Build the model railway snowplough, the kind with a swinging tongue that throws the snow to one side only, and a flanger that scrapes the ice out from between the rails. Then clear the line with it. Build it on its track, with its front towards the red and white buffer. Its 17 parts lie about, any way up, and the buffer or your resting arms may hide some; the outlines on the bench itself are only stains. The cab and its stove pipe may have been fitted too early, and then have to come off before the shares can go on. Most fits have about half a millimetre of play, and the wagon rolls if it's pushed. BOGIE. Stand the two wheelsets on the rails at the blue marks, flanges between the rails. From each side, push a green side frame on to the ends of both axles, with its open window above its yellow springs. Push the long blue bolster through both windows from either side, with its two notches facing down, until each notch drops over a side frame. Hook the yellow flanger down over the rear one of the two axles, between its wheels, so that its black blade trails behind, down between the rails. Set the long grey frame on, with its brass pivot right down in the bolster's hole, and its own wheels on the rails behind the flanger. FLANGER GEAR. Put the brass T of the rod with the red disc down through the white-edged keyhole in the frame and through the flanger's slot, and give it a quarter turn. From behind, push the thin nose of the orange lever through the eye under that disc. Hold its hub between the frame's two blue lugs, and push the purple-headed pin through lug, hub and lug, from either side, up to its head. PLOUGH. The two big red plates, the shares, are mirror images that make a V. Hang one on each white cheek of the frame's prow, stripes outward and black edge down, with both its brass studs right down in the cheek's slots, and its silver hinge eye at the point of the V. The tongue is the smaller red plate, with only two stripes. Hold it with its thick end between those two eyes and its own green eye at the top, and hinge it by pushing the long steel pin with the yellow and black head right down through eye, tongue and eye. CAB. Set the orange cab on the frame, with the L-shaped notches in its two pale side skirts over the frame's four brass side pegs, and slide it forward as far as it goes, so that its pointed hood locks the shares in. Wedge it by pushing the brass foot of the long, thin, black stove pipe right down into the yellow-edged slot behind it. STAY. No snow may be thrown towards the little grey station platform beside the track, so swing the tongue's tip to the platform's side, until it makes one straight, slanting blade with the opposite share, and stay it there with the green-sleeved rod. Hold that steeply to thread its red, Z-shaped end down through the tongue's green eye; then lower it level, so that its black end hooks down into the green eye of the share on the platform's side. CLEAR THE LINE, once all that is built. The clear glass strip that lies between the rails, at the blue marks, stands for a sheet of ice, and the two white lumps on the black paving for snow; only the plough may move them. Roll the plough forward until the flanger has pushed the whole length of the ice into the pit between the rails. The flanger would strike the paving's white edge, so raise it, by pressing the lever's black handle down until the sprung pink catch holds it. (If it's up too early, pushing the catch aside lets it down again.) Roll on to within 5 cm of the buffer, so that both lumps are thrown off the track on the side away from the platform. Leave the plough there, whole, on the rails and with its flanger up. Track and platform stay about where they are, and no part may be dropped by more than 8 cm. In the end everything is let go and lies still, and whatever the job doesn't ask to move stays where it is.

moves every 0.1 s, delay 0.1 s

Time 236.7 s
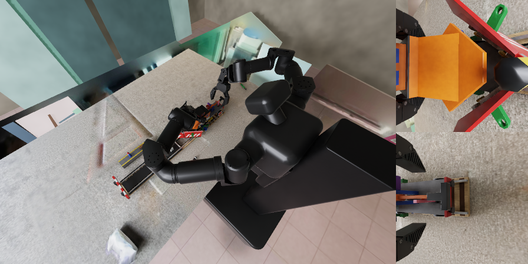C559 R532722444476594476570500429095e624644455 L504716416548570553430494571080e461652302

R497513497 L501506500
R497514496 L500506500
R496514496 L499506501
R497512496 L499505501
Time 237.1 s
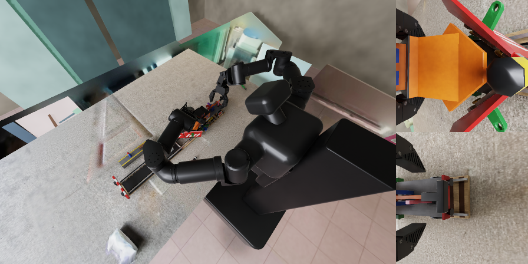C559 R530728443476594476570500429095e622646455 L504719416548570553430494571080e461653302

R498511497 L499504500499500499490
R499506499 L499504500498500498490
R500502500 L499504500497500497490
L499504500497500498490
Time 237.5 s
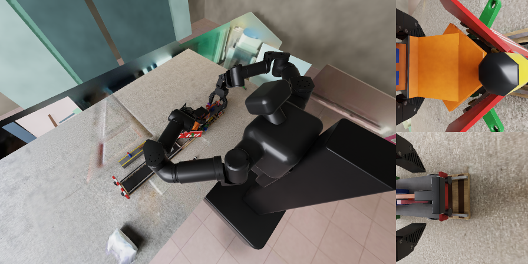C559 R530731442476594476570500429095e621648455 L504720416549570552430497571080e461654303

L499505500498500498490
L499506500
L499506500
L500503499
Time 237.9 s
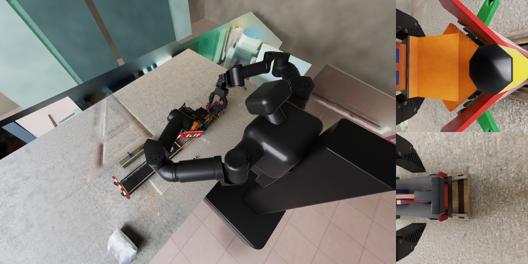C559 R530731442476594476570500429095e621648455 L504722417551570550430500571080e461655304

hold
L499502499
L499502499
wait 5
R500500500500500500472
R500501500500500500472
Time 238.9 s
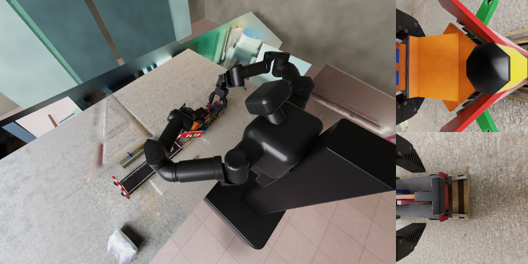C559 R530731442476594476570500429093e621648455 L504722417551570550430500571080e461655305

R500501500500500500478
R500501499500500500491
R500501499500500500492
R500500499500500500492
R500500499500500500492 L500502500499500500509
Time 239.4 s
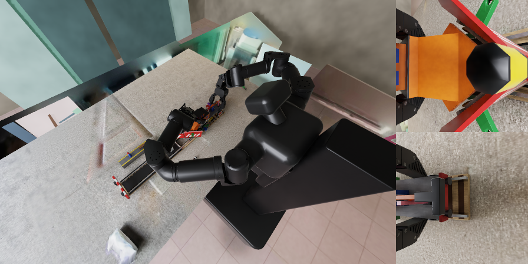C559 R529731442475594476570500429076e621648455 L504722417551570550430500571080e461655304

L500502500
L497502497
L496500495
L494499494
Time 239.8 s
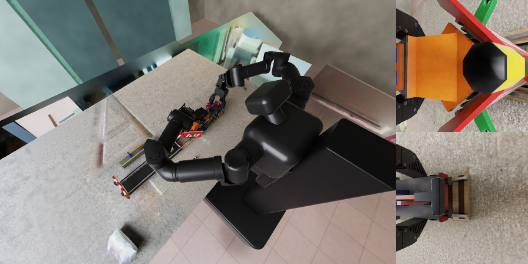C559 R529731442475594476570500429076e621648455 L503723416551570550430500571080e461655304

L494498494
L494498494
L495498495
L497498497
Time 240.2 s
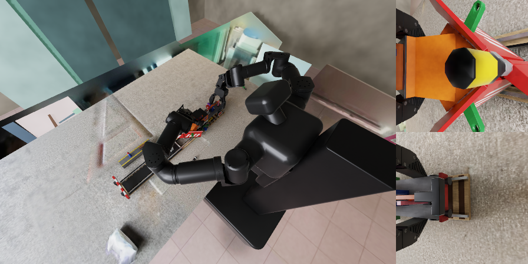C559 R529731442475594476570501429076e621648455 L501723414551570550430500571080e461655302

L498498498
R502501501 L498498499
R502501502 L498498499
R502500502 L498498499
R502500501 L498498499
R502501502 L498498499
R502501502 L498498499
R502500502 L498498499
R502500502 L498498499
R502501502 L498498499
R502501502 L498498499
R502500502 L498498499
R502500502 L497498498500500500490
R502501502 L496498498
